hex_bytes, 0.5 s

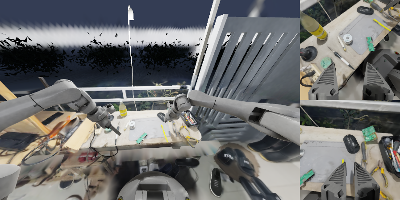R 159 569 532, -7 90 42, 98 -1 18, 31. L -267 530 415, 20 95 24, 76 0 -65, 119. Base. Camera 666, 0 54 84, 100 0 0

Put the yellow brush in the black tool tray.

7475FE84180C81380BB607FF7FC80480080080001F800800800
